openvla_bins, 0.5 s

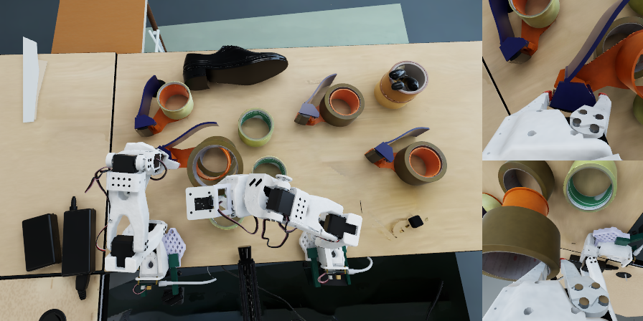R -42 67 512, -61 3 79, 6 100 0, 8. L -174 -9 589, -1 -8 100, 91 42 4, 53. Camera 696, 2 -26 -96

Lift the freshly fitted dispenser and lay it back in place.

123 128 133 128 131 126 0 129 130 136 120 127 151 29
